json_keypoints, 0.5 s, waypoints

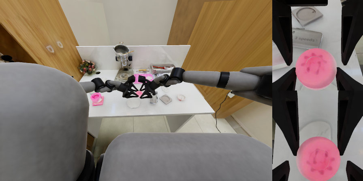R 446 25 113, -1 68 -73, 100 0 -1, 67. L 446 56 116, 1 -86 -51, -100 -1 -1, 47. Base. Camera 67 61 534, 70 0 -72, 0 -100 0
{"right": {"points": [446.8, -56.1, 200.7, 402.5, 25.2, 112.9, 489.3, 25.4, 112.2]}, "left": {"points": [445.0, 159.3, 176.6, 412.9, 55.6, 115.5, 479.7, 56.0, 116.2]}, "base": [0.0, 0.0, 0.000]}

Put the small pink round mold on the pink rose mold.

{"right": {"points": [451.7, -102.1, 201.6, 404.7, -23.5, 112.3, 492.9, -19.8, 112.8]}, "left": {"points": [420.5, 231.6, 176.6, 436.8, 129.1, 115.4, 458.7, 134.9, 115.6]}}
